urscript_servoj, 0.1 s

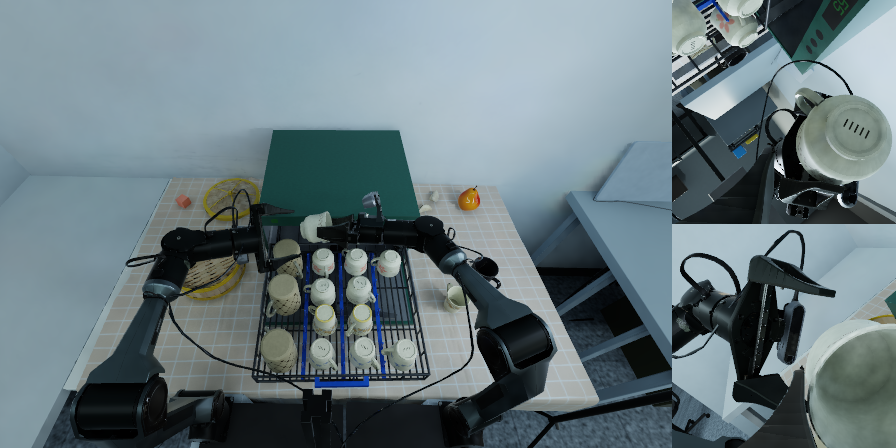R joints 22 96 -78 90 60 -63, 327 34 349, 13 98 -12, 77 -17 -62, 69. L joints 1 74 -65 -75 67 -52, 306 112 351, 40 -87 -28, 78 15 61, 92. Camera -97 12 897, 62 0 -78, 2 -100 2
servoj([0.3905, 1.6745, -1.3701, 1.5741, 1.0546, -1.0964]) # right
rq_move(80) # right
servoj([0.0200, 1.2900, -1.1284, -1.3111, 1.1642, -0.9022]) # left
rq_move(19) # left

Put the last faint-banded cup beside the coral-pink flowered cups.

rq_move(110) # right
servoj([-0.1171, 1.3474, -1.1584, -1.3360, 1.0052, -0.9005]) # left
rq_move(15) # left
